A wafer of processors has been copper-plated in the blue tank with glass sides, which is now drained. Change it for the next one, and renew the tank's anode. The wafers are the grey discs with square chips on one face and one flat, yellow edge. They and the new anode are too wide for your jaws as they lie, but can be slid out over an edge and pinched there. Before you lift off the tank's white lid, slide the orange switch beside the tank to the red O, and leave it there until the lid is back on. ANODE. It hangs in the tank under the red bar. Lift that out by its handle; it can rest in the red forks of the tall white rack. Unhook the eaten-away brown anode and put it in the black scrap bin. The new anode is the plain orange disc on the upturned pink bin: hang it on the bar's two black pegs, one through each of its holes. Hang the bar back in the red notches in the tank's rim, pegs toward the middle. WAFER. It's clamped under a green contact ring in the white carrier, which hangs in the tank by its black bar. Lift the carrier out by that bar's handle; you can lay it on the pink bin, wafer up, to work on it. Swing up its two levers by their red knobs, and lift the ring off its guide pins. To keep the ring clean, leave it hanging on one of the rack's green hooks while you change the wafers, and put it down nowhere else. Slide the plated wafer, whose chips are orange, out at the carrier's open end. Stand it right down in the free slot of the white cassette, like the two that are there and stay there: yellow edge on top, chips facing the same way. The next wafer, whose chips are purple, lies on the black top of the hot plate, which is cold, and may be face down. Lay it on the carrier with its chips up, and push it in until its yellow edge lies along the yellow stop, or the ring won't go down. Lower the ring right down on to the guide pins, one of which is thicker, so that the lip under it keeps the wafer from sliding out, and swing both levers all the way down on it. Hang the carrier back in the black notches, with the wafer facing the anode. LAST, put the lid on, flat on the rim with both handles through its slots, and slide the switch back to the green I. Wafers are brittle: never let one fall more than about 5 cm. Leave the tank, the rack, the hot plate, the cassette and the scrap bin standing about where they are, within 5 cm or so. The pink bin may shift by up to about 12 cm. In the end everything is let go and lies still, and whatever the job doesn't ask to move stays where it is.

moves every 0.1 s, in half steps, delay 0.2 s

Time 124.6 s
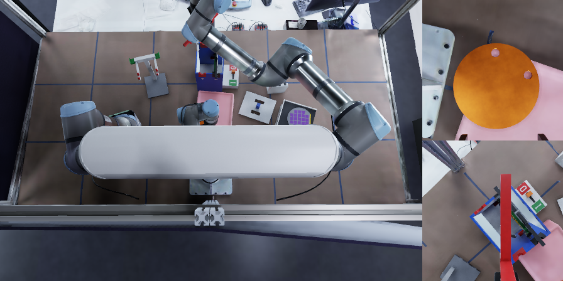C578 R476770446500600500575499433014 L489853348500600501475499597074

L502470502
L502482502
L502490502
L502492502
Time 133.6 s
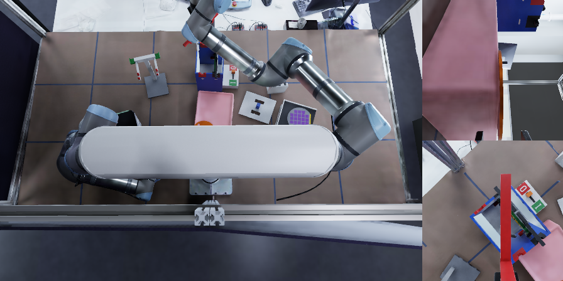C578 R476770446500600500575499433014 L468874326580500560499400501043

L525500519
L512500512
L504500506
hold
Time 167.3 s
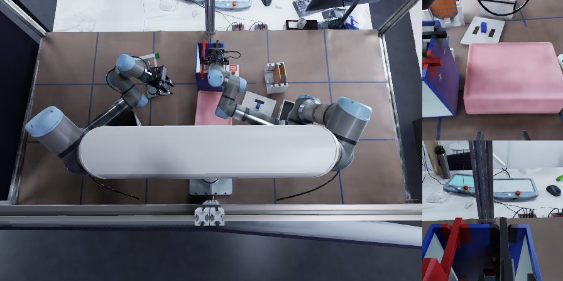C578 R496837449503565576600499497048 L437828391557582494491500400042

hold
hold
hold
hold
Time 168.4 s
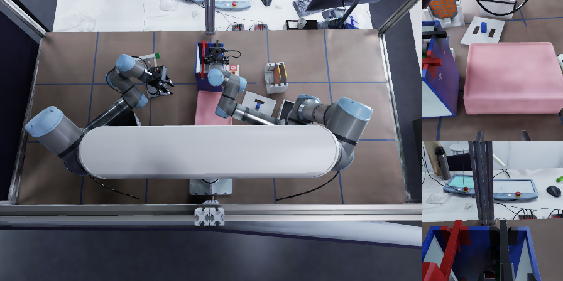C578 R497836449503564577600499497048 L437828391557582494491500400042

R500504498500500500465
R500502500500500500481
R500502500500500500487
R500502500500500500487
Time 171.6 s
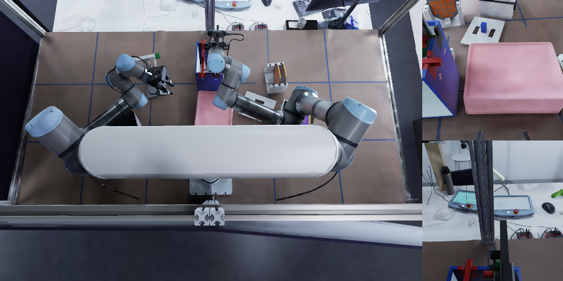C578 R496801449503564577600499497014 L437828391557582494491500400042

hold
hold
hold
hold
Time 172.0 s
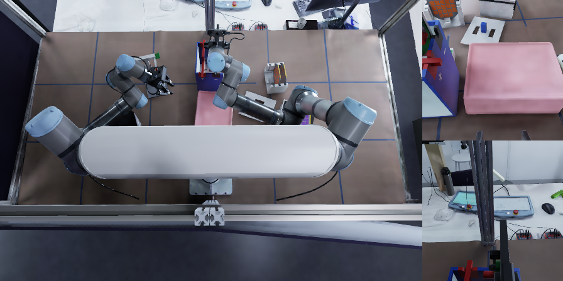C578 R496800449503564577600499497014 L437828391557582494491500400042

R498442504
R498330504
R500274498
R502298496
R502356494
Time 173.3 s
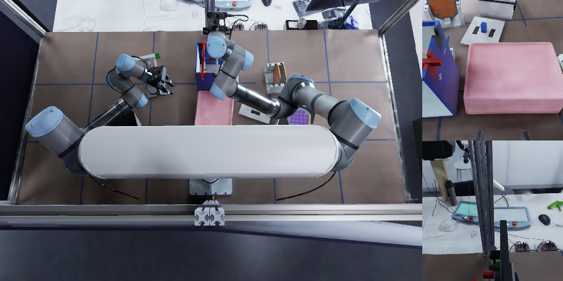C578 R496771449503564577600499497014 L437828391557582494491500400042

hold
R502504500
R510504500502506504490
R520506497504512506490
R534508495508522512490
R548510492513530516490
R560510488517536521490
R573508485521542525490
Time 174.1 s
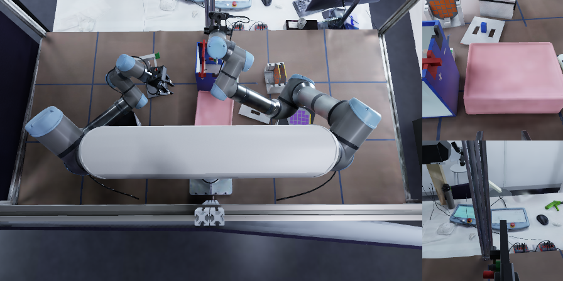C578 R498771449505563578600502492014 L437828391557582494491500400042

R583506483525548531490
R591502478531550535490
R597498474536552539490
R601492472540552540490
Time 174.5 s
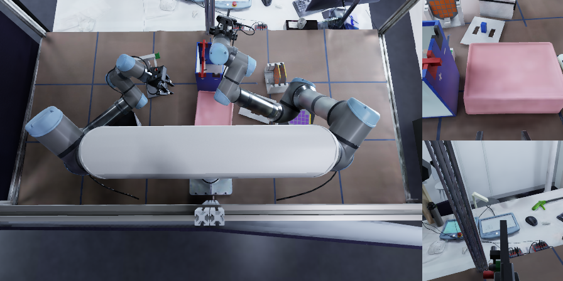C578 R507772448512557581596513476014 L437828391557582494491500400042

R603486468544552544490
R603480464548550544490
R603476462552546546490
R599470460554542546490
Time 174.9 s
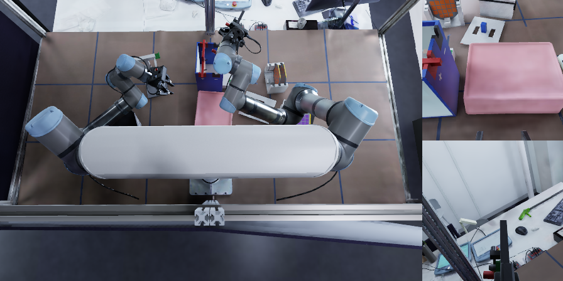C578 R519771445522546586585534460014 L437828391557582494491500400042

R592466458554536546490
R586462459554530546490
R578460457554526544490
R568458459552520542490
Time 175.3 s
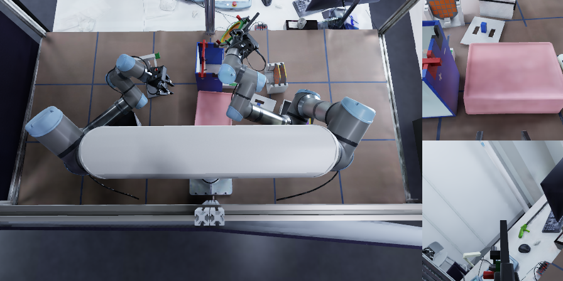C578 R531767440531532589568558456014 L437828391557582494491500400042

R561460462548516538490
R551462464543512534490
R543466468537508529490
R533472475529506523490
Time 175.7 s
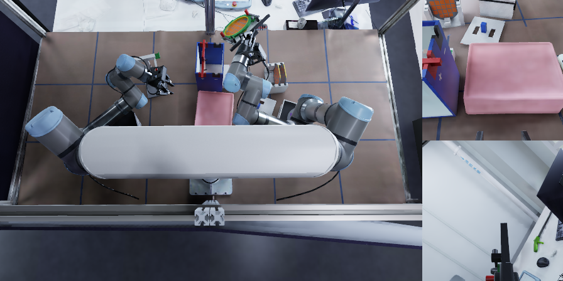C578 R539762436535518592552577464014 L437828391557582494491500400042

R523480481521502517490
R514488487512502510490
R508494492508500506490
R504498494
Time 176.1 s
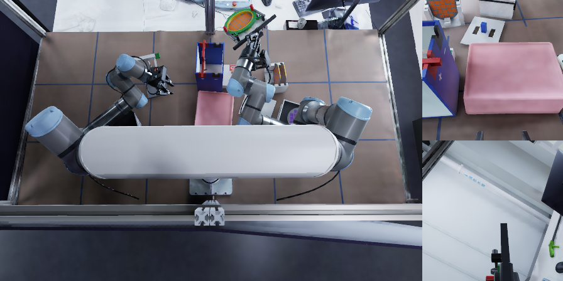C578 R544759433536510593543586474014 L437828391557582494491500400042

hold
hold
R500502498
R500512496502500502490
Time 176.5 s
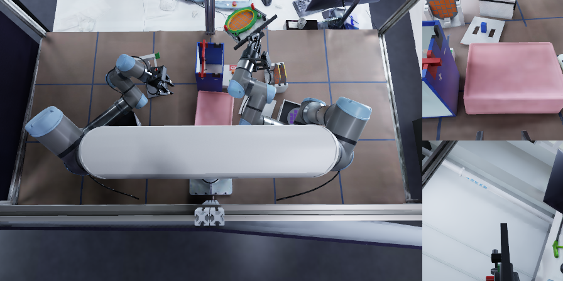C578 R544758432536508593541588476014 L437828391557582494491500400042

R500526492504500502490
R499542486508500504490
R497558478512500506490
R495574470516498507490
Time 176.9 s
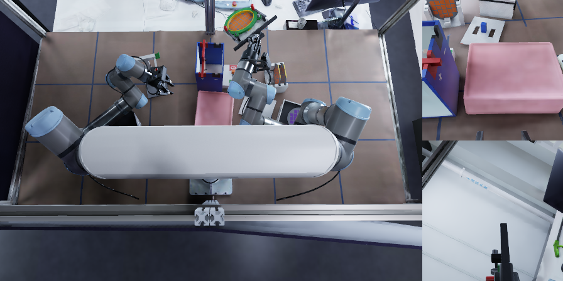C578 R544759431536507593541588477014 L437828391557582494491500400042

R493588462520494509490
R488600454522490511490
R482610447526486511490
R476616437527480513490
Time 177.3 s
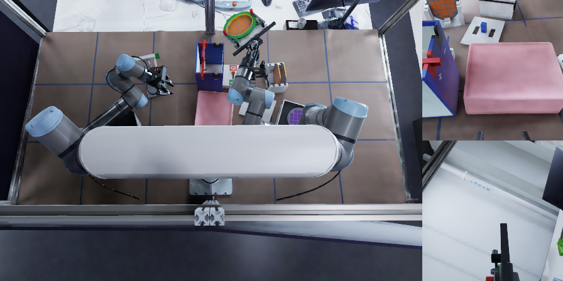C578 R544767428535502594538591483014 L437828391557582494491500400042

R469622427529474515490
R463626419527466517490
R456628410525458517490
R452630402523452519490
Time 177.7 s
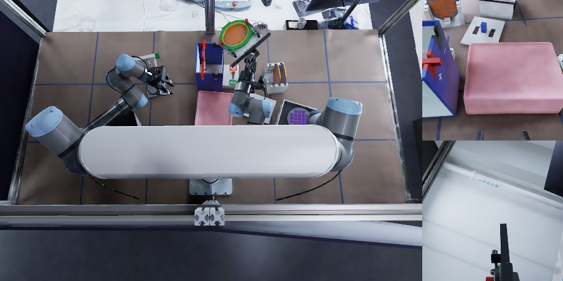C578 R542781421528493596534594497014 L437828391557582494491500400042

R448628394519448521490
R448626388513444522490
R447624384509442522490
R449620382503440522490
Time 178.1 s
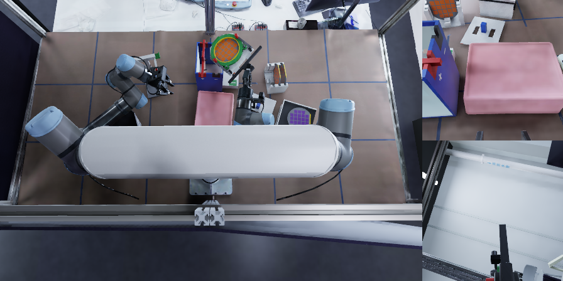C578 R536796409511485598525596512014 L437828391557582494491500400042

R451614384499442522490
R458604388495444520490
R464594395493450518490
R470582407491456514490
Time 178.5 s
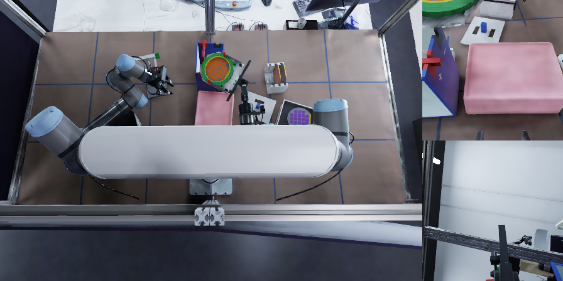C578 R530810395489482598512597519014 L437828391557582494491500400042

R477566425492466512490
R484550445492474508490
R491532464496484504490
R495520480498492502490
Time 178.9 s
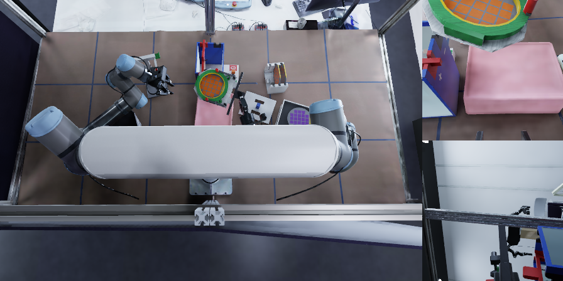C578 R526820384471484594502598518014 L437828391557582494491500400042

R498512490
R500508496
R500504500
hold
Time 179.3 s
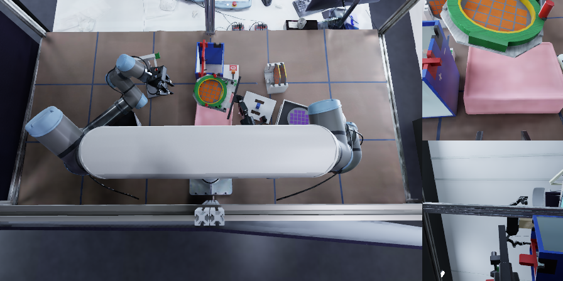C578 R525823380466484593499599516014 L437828391557582494491500400042

hold
hold
R500512502498498500490
R494538500498492500490
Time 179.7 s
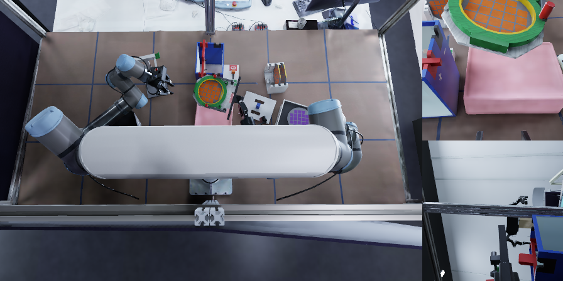C578 R525823380466484593499599516014 L437828391557582494491500400042

R490578498496484500490
R486624497494474498490
R488668494488466498490
R496698494482462497490
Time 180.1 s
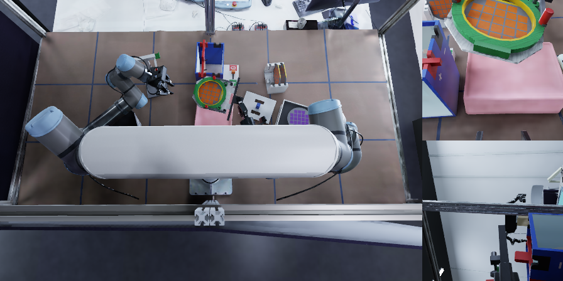C578 R524827380464485592499599515014 L437828391557582494491500400042

R508712494476462495490
R516700493474468493490
R520662495476476495490
R516610497482484497490
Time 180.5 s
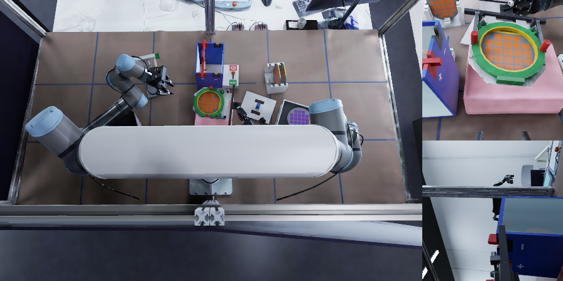C578 R523849379450491586499600509014 L437828391557582494491500400042

R512566500488490498490
R506534500494496498490
R504514500
R502506502
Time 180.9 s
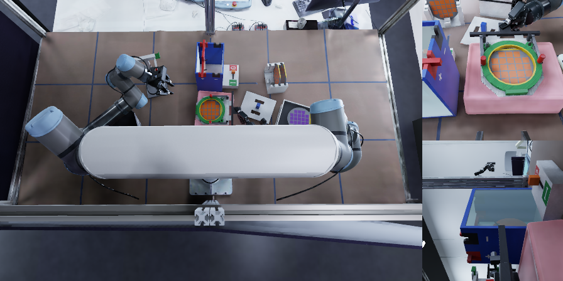C578 R525865379444499583500600501014 L437828391557582494491500400042

hold
hold
hold
hold
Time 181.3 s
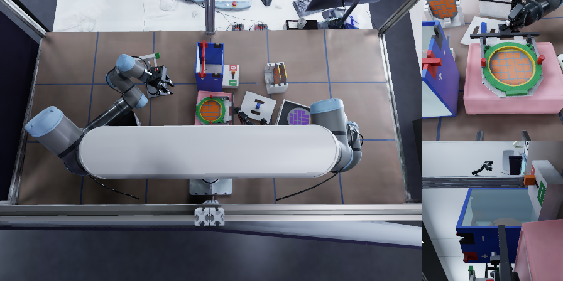C578 R526866379443500582501600500014 L437828391557582494491500400042

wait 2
R500504504
R500508510
R501512514
R501514516
R501514514
R501514514
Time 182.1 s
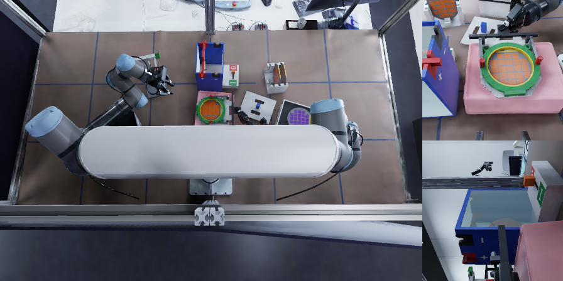C578 R526867380443500582501600500014 L437828391557582494491500400042

R501514514
R500512512
R500512512
R502512510
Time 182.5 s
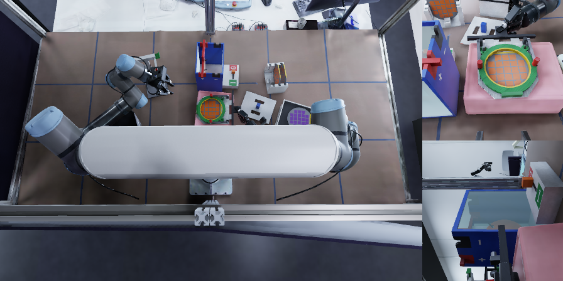C578 R526868382443500582501600500014 L437828391557582494491500400042

R502510510
R502510510
R502508508
R502508508
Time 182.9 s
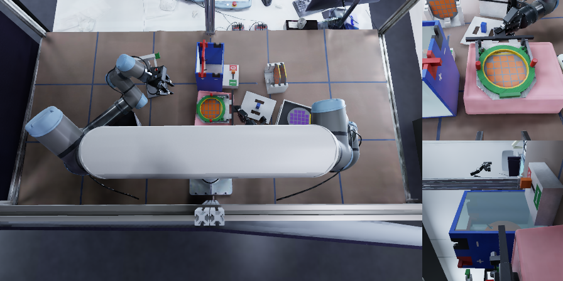C578 R526870383443500582500600500014 L437828391557582494491500400042

R500508506
R500508504
R500508502
R500508500
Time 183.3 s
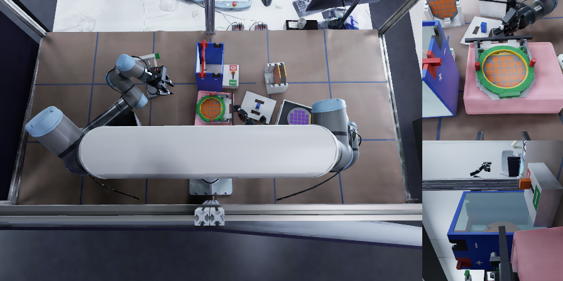C578 R526870384443500582500600500014 L437828391557582494491500400042

R502510500
R502508500
R502510500
R502510500
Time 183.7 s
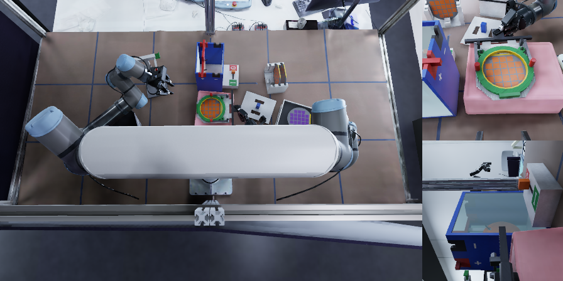C578 R526871384443500582500600500014 L437828391557582494491500400042

R500510500
R500510500
R500508500
R500506500
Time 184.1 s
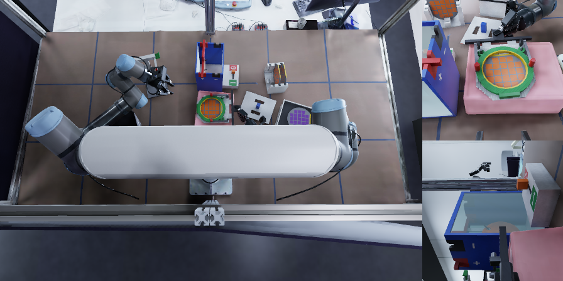C578 R526872384443500582500600500014 L437828391557582494491500400042

R502504498
R502504498
hold
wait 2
R502502498500500500522
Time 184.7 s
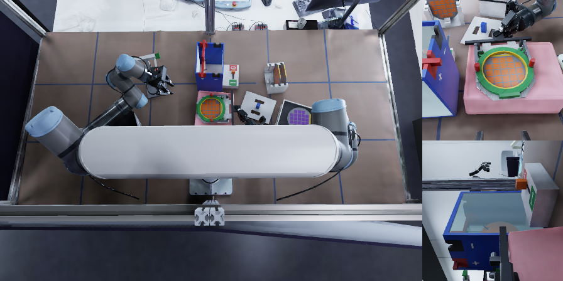C578 R526873384443500582500600500014 L437828391557582494491500400042

R500502500500500500522
R500502500500500500522
R500500500500500500522
R498500500500500500515
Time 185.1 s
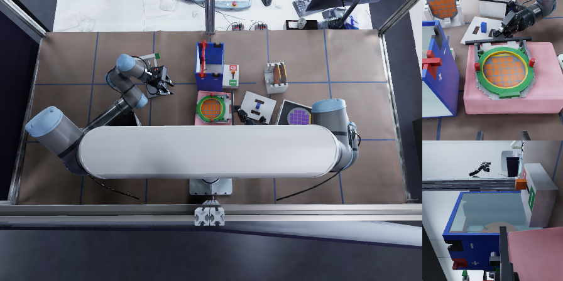C578 R526873384443500582500600500018 L437828391557582494491500400042

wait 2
R519500481
R556498448
R575496433
R566494441
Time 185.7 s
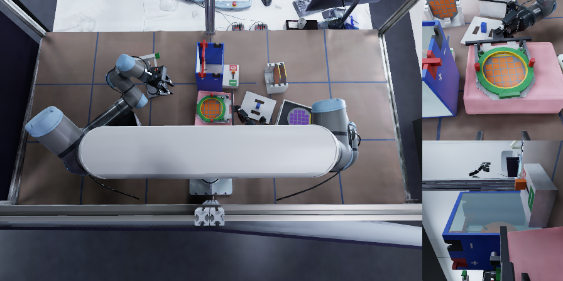C578 R527873383443500582501600500036 L437828391557582494491500400042

R548494458
R527496477
R514496487
R506496494
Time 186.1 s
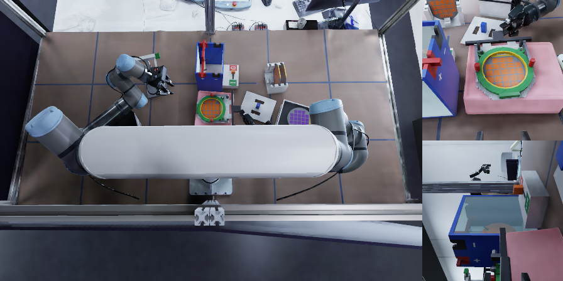C578 R534873377443500582501600501036 L437828391557582494491500400042

R504498498
hold
hold
hold
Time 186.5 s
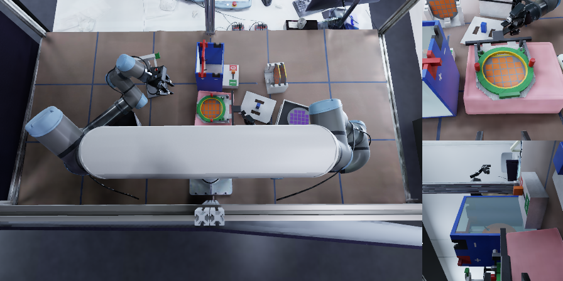C578 R535873375443500582501600500036 L437828391557582494491500400042

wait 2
L518514509502498500500
L565554528502490500500
L636604549504480496500
L708650558504470492500
L684630547502474492500
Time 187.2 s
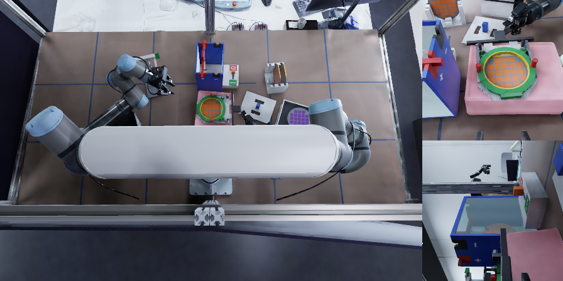C578 R536873375443500582500600500036 L439830393557582496492500400042

L717640534502468488500
L721632515499468484500
L676600505499474486500
L648580498498478488500
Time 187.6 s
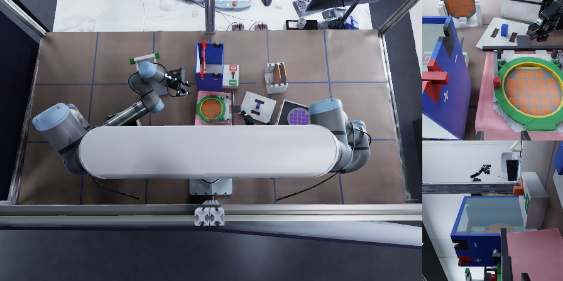C578 R535873376443500582500600500036 L462846399560580503504501400042

L596550494498486492500
L560530496498492494500
L532516497
L516508497
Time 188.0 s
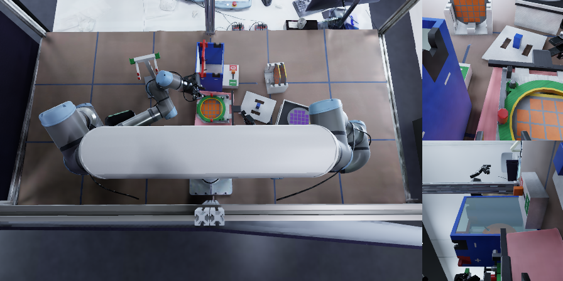C578 R536873376443500582500600500036 L480857400563577509513500401042

L508504498
L506502498
hold
hold
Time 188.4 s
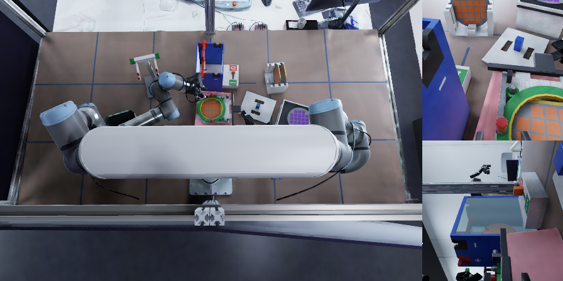C578 R536873376443500582500600500036 L483858399564576509515500401042

hold
hold
hold
hold
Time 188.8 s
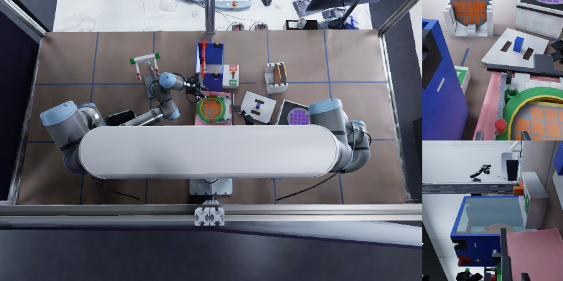C578 R536873376443500582500600500036 L483858399564576509515500401042

L512516504
L540550506
L554566508
L550560506
L536542505
L522524503
L510512502
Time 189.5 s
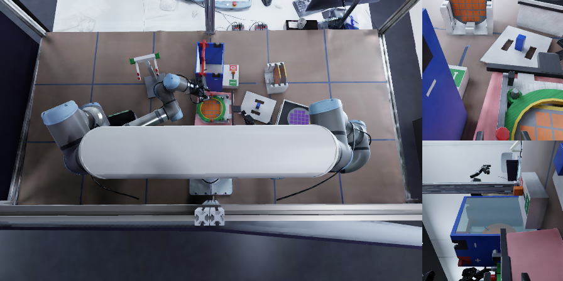C578 R536873376443500582500600500036 L488864400564576509515500401042

L506506500
L502504500
hold
hold
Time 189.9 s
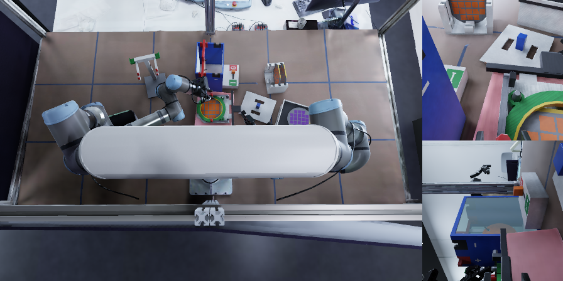C578 R536873376443500582500600500036 L490867400564576509515500401042

hold
L500498500500500500460
L500498500500500502460
L500498500500500502460
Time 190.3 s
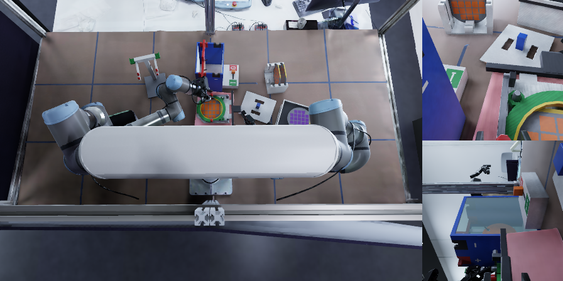C578 R536873376443500582500600500036 L490867400564576509515500401042

hold
L500498500500500500468
L500498500500500500481
L500498500500500500484
